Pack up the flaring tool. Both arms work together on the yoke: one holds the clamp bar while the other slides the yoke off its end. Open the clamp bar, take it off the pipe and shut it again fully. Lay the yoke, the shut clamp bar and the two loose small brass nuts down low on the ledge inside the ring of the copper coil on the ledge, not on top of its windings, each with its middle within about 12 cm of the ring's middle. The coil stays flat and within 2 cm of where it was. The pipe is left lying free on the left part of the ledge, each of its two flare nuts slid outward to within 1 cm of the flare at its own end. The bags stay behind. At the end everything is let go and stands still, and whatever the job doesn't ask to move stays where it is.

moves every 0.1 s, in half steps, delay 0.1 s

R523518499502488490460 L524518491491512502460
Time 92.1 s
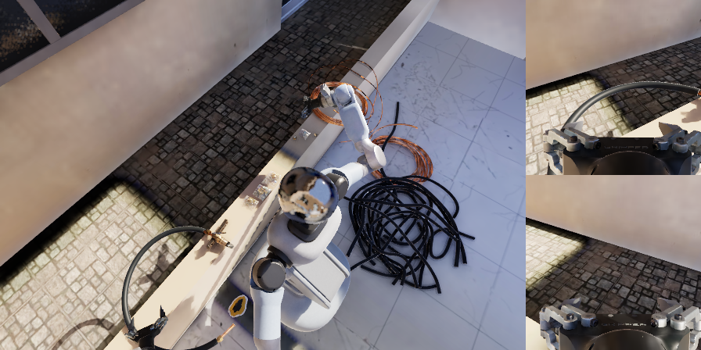C562 R543794504421558517520499598103e633780415 L390796257466559573592504540104e505763197

R546536499505478481460 L548534479480522504460
R539532504501486486460 L535526479484514503460
R541536503501484486460e520438512 L537524482486516501471e514452491
R551544499503476479471e518422519 L549536478480524504483e515438490
R541532505502486483483 L536528481484516500492
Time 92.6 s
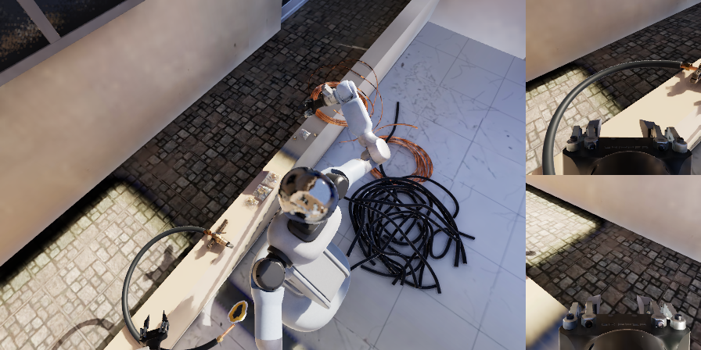C562 R552801504428569505499492600039e635770418 L401803252476569569597512522049e508757196

R541534503503486485495 L537528482483518501500
R551542499503476479500 L549534478478524505500
R560546500504472476500e494436528 L558538476475528505500e517438496
R561548502505474475500e495432525 L555538475475528505500e516424497
R565552501504474473500 L558542473473528502500
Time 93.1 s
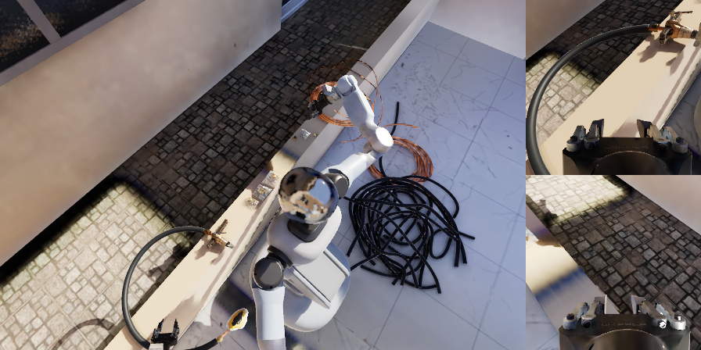C562 R564811504441581495477490597034e634757424 L412812246487580559598518498047e511747195

R562548500504474476500 L558542473474528503500
R562548500505474475500 L557538479477528503500e518456503
R564548499504474473500 L557538479476528502500e518454503
R561546499504472473500 L559540474473528502500
R561548499505472475500 L556536477475530505500
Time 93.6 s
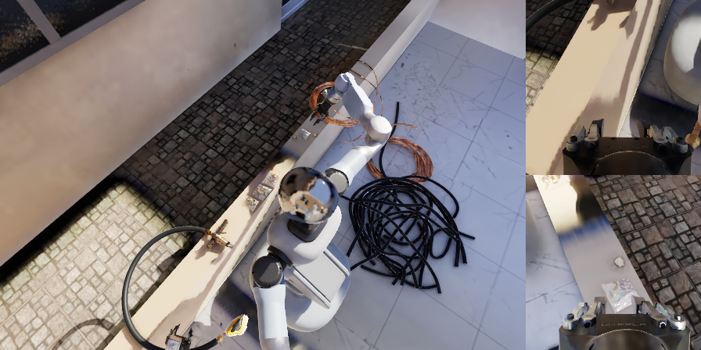C562 R578821504460591487454492589034e631746428 L425821239496591542594517472047e515737196

R564550499504472476500 L557538479477530503500
R560548500504472476500 L559538480477528503500
R537528501503484485500 L536524491487516503500
R512510498 L539524491486516501500
L548534479478524502500
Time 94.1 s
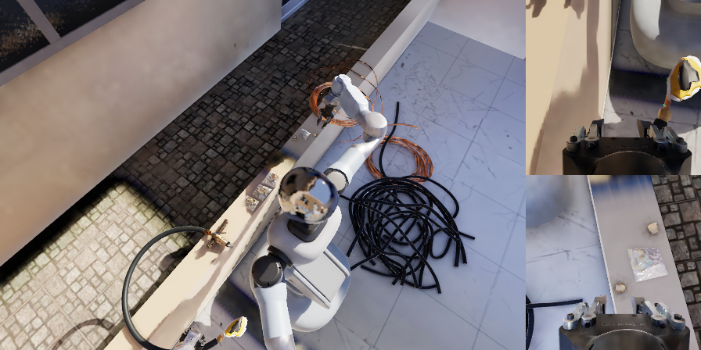C562 R590831504479597485436499577034e628744431 L436830233500597523584513448047e522735197

L558538483478528502500
L551532486483524501500e536510506
L544526490486518501500e534514506
L520514499494508502500
L518512500496508501500
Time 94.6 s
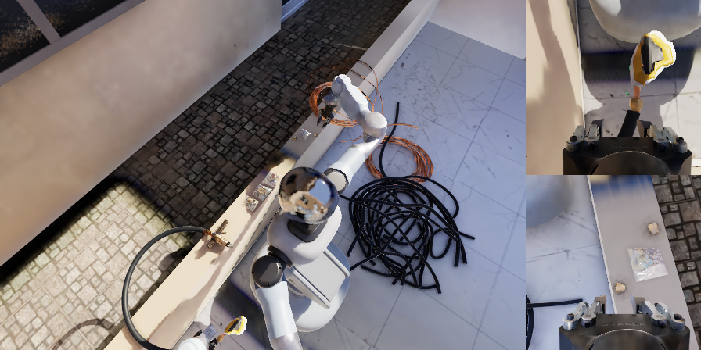C562 R590831504479597485436499577034e628744431 L447836228501600508574505432047e528735198

L519514495494510502500
L523514497494508499500
L519512498496506501500
L515510496496506501500
L513508497497504500500
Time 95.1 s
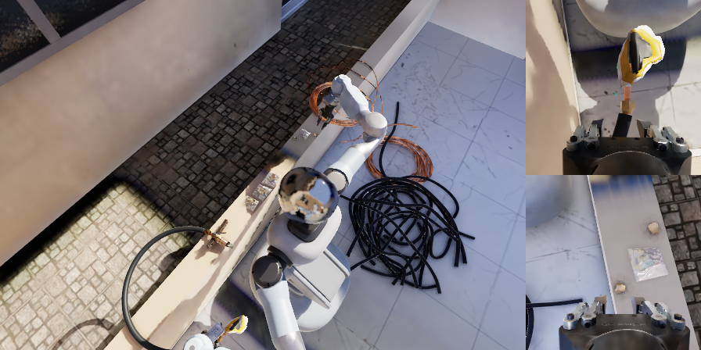C562 R590831504479597485436499577034e628744431 L450839226500600502569502427047e531735199

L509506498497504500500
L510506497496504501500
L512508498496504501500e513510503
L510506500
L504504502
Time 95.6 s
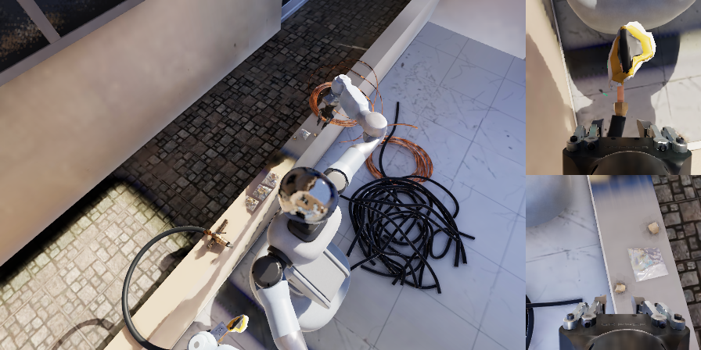C562 R590831504479597485436499577034e628744431 L452841226499600499566500425047e533736199

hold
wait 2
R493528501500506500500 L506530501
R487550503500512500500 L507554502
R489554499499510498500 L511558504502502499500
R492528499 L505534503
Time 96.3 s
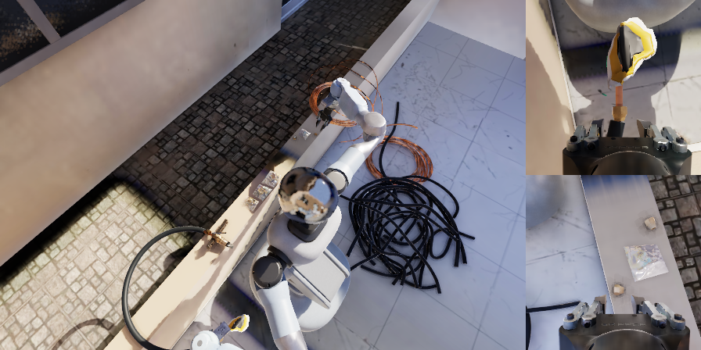C562 R588839505478597486441498581034e627743432 L453849225499600499566500425047e533739199

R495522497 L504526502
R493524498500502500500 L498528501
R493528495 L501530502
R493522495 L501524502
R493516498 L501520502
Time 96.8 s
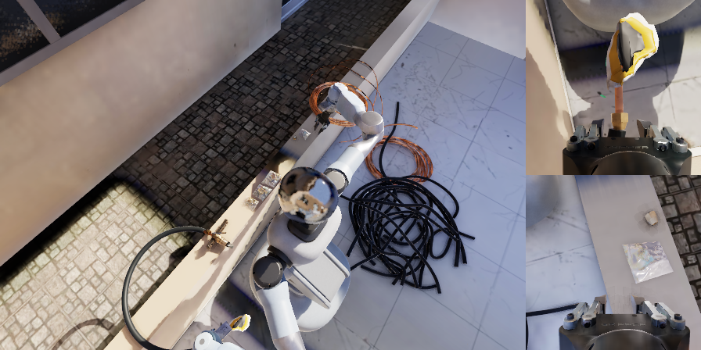C562 R587845504478597487442498582034e626743433 L454855226499600499566500424047e531741199

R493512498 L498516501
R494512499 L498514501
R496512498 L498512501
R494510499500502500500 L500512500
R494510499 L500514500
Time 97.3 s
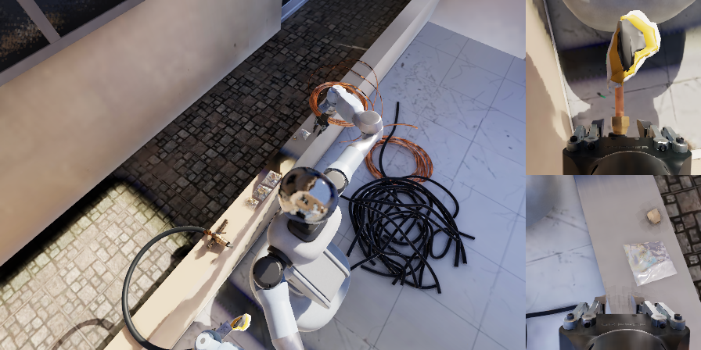C562 R587848504478597487443498582034e625743434 L454858226499600499565500424047e530743198

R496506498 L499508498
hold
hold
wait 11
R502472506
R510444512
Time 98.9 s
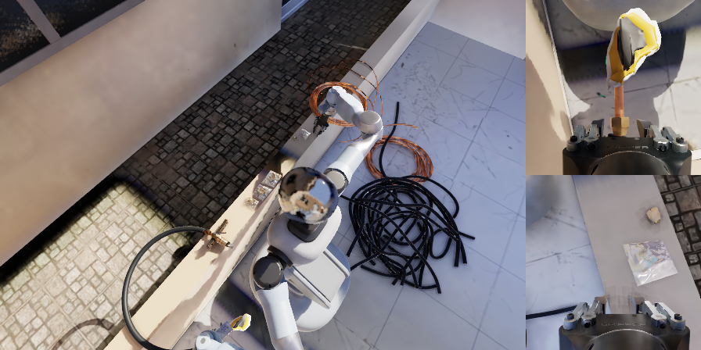C562 R587848503479597486443499582034e625743434 L454859226499600499566500424047e530743198

R505440540506500498500
R504454559511500491500
R498472551508500491500
R495486538506502495500
R500494526503502495500
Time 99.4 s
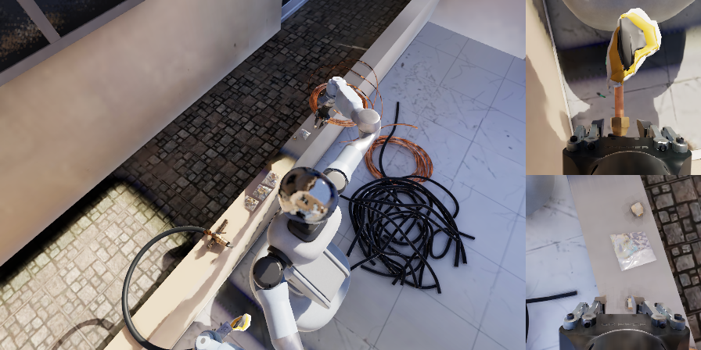C562 R588838513484598491443498582034e622743436 L454859226499600499566500424047e530743198

R501496520503500495500
R500498518
R501498517503500497500
R501498517503500497500
R498498517502500496500
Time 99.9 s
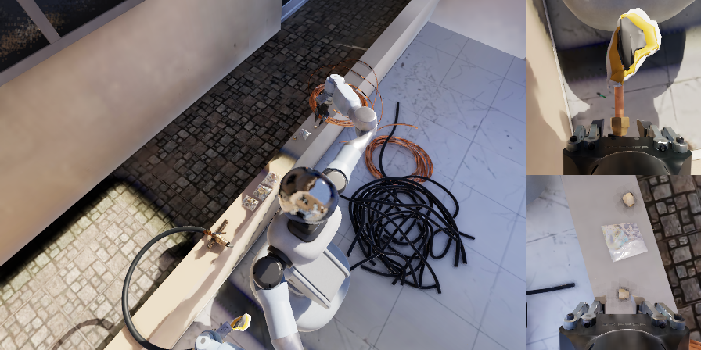C562 R589838517488599494443498582034e619742438 L454859226499600499566500424047e530743198

R496498511
R498498504
hold
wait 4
R498518501
R497532500
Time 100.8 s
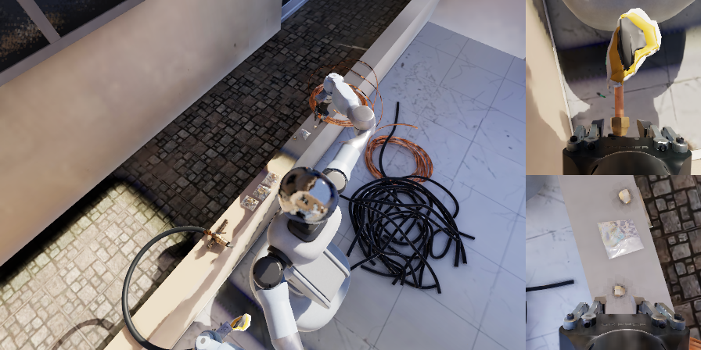C562 R589838519489599494443499582034e617742439 L454859226499600499566500424047e530743198

R499536498
R500528500
R498522501
R500518500
R497518500
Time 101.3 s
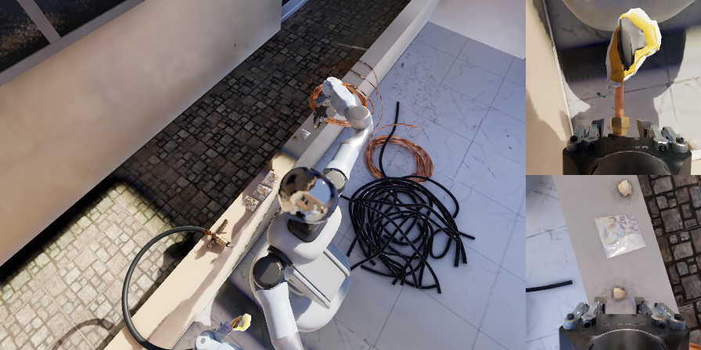C562 R588845519489599494443499582034e614742441 L454859226499600499566500424047e530743198

R497516500
R497516500
R498516501
R500510500
hold
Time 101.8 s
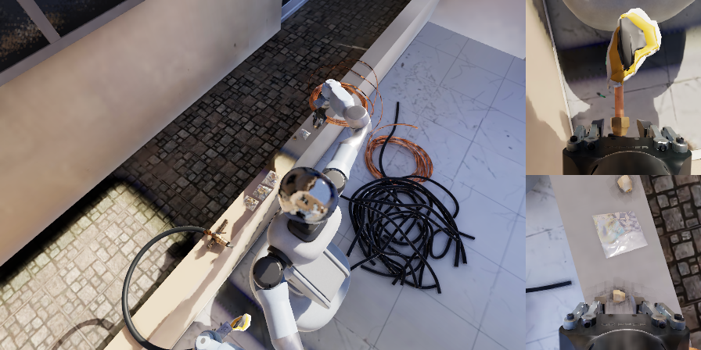C562 R588848519489599494443499582034e613743442 L454859226499600499566500424047e530743198

hold
hold
R497500500501500502465 L500500500500500500460
R497500500501500502465 L500500500500500500460
R499500498500500500476 L500500500500500500464
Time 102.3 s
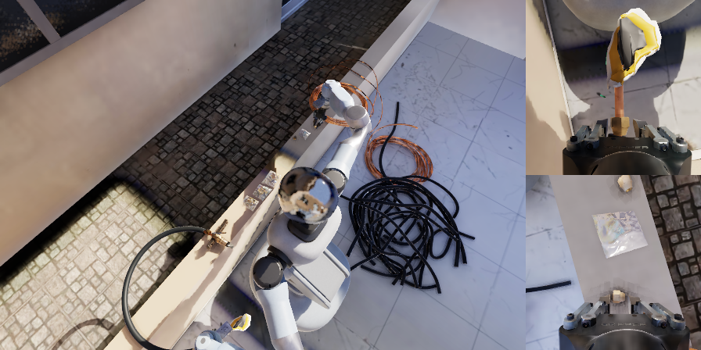C562 R588849518489599494442499582016e613743442 L454859226499600500566501424026e530743198

R498500501500500500484 L502500499500500500475
R498498501500500500484 L502500499500500500475
R500500500500500500484 L502500499500500500475
R501472502 L516506513
R503444503 L532512526
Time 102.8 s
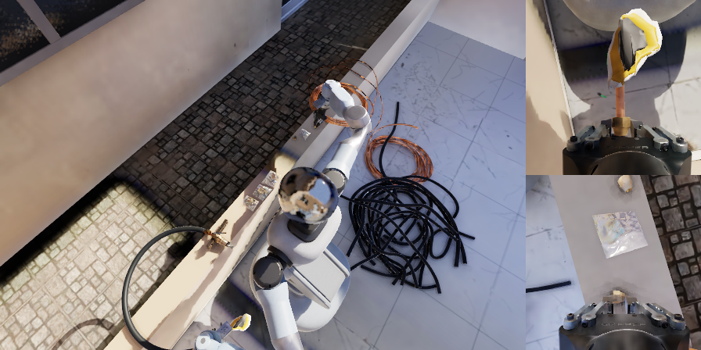C562 R588848518489599494442499582016e614743441 L454859226499600500565501424026e530744198

R499430506 L542516535
R498436504 L541516534
R495460504 L529512523
R494484502 L528510521
L529510523
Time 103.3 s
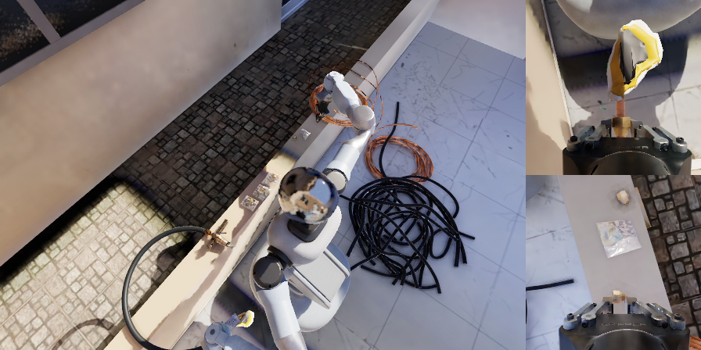C562 R589835519489599494442498582016e617742439 L462862233498600500565501424026e534744199

L529510523
L519508513
L517506512
L517506512
L517506512
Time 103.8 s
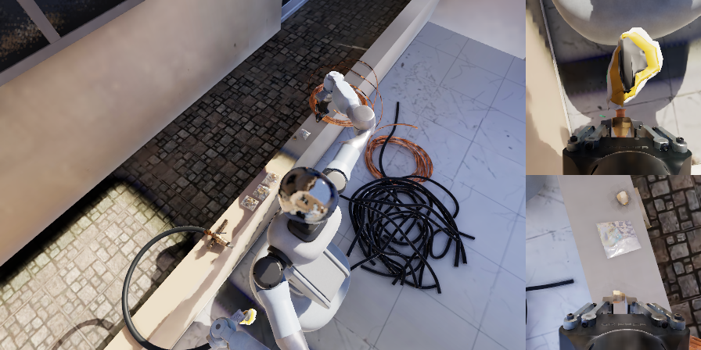C562 R589835519489599494442499582016e617742439 L465864237498600500565501424026e536744200

L515506509
L514506507
L514506507
L515504509
L514504507
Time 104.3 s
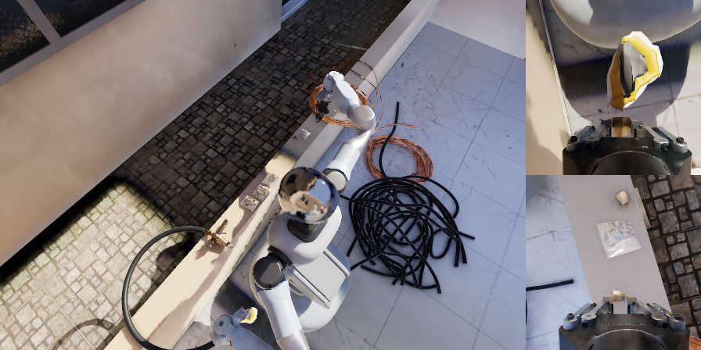C562 R589835519489599494442499582016e617742439 L468865239498600500565501424026e537744200

L510502502
L506502501
L504502499
L504502499
L504502499
L504502499
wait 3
R496486511506514501490 L502500499499500498517
R491472523514528501490 L502500499499500498517
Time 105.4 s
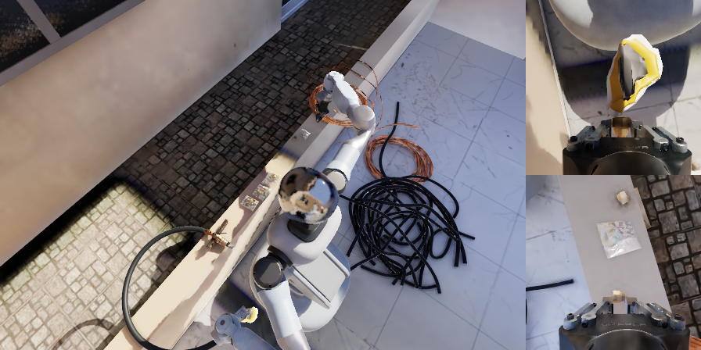C562 R589834520490599496446498584016e618742439 L469865240499600500565501424027e538744201

R485472526514526504490 L502470499500500500515
R482478520511520504490 L494438505501500502505
R489480522511520501490 L493422504
R493486514506512501490 L491450505
R493488514507510502490 L486452511501500502500
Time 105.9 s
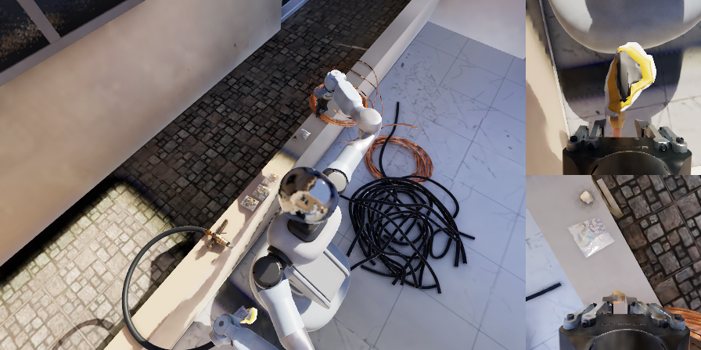C562 R587829525489599507463489592016e623742436 L470855239500600499566500425041e540739202

R497484518508518501490 L484438521504498499500e504498502
R498482523510520502490 L477426522503500500500e500492500
R494488515507510502490 L481454515
R501490514506512501490 L476462525503500500500
R505488522508518501490 L472454541506496495500
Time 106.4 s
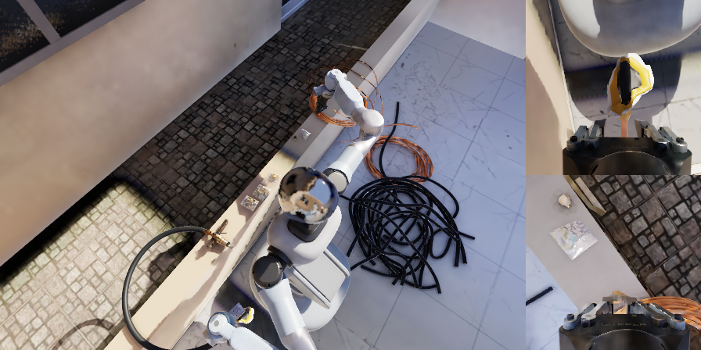C562 R587825529490598515477483596016e624743434 L468842243503600502568500427041e539736202

R504484527511520501490 L460446549506498498500
R503492516507512502490 L470466530e456480487
R504492517507512502490 L470474535504498499500e443478485
R512492524508518501490 L470470548506496492500
R516490529510520500490 L456466557508496494500
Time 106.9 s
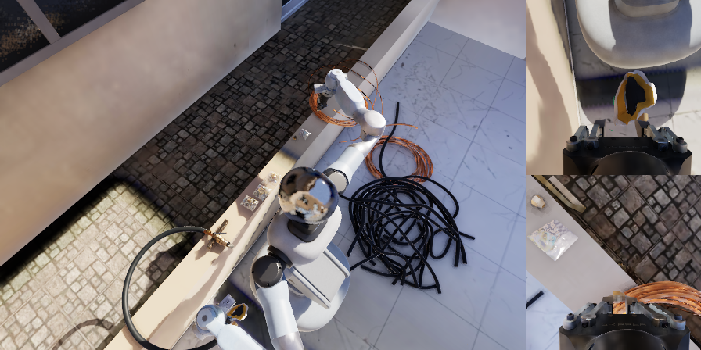C562 R589823535492597524493475597016e626744433 L462833254508599507571499429041e526735198

R510494518506512501490 L466478538506498498500
R515496521507512502490 L469480541506498498500e444494495
R528496534510518502490 L468476555507494496500e425494494
R538498536508522501490 L460472561508496494500
R526500522504514499490 L472482539505498496500
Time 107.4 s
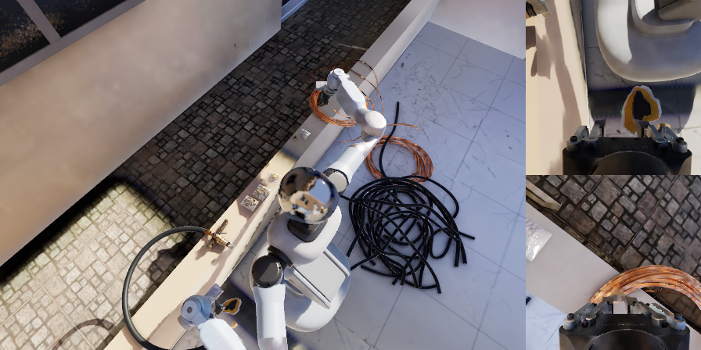C562 R595821542495595532508468595016e626744433 L454828266513598513574499433041e508736196

R532506526506512501490 L469486544506496498500
R545510536508514501490 L469484559508494494500
R563514539507518499490 L463480569508496494500
R539508525503512497490 L474486544506498498500
R540510524503508497490 L477492547506496498500
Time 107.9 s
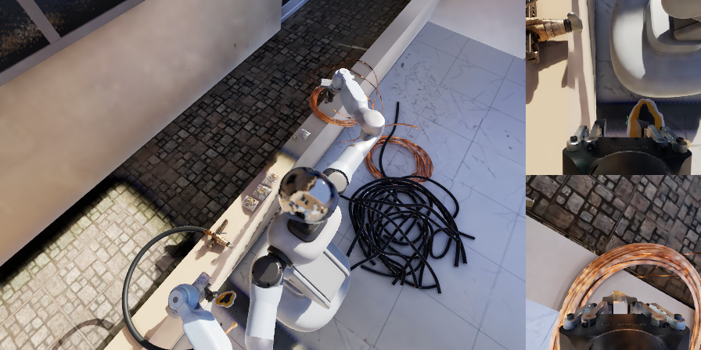C562 R604823549498593537519464591016e624743434 L448825277517597518576499435041e491739197

R548516530504510499490 L474492563506492495500
R568522535504514499490 L469492575506494492500
R547514523503508497490 L480494548506498495500
R525504508 L480498548505496496500
R504502502 L480502563505492493500
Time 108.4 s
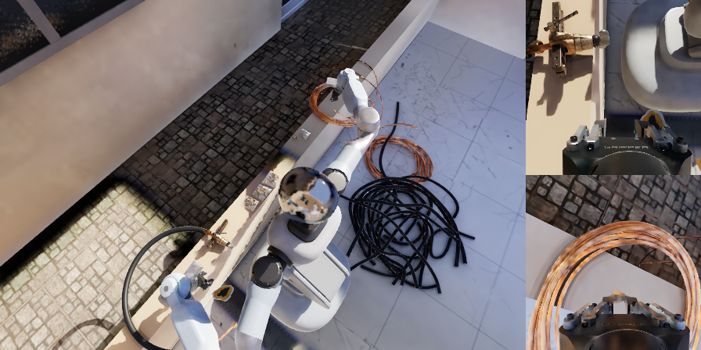C562 R613825555501592540524461589016e621742437 L443824289521595522580497440041e478741200

L475504577506494492500
L484502547505496496500
L484502547503496495500
L482504564506494492500
L480506571506494492500
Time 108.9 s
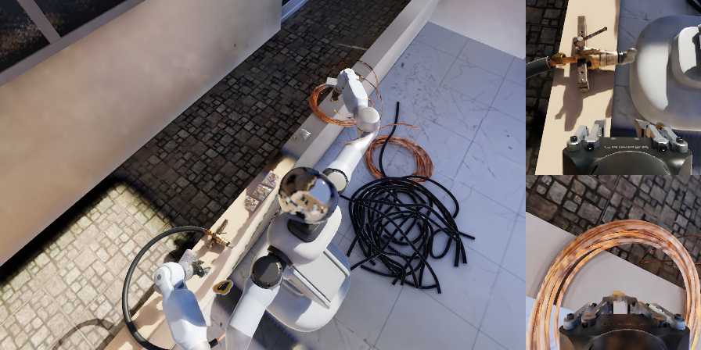C562 R613826555501592540524461589016e621742437 L438826305525593528583494445041e463743207

L487506547503494495500
L489504540502496496500
L491504539502496496500
L491502539503498497500
L494502531503498497500
